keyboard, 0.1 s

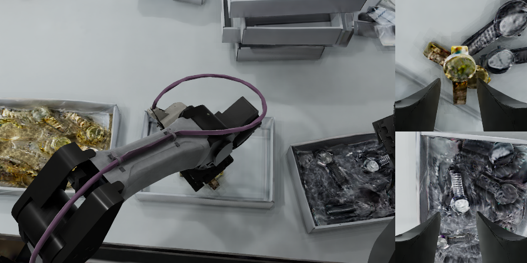R 376 767 312, 40 91 10, 26 0 -97, 45. L 13 829 288, -15 95 27, 77 -6 64, 45. Camera 861, 0 91 42, 100 0 0

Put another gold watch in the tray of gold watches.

R> x1 L> x1
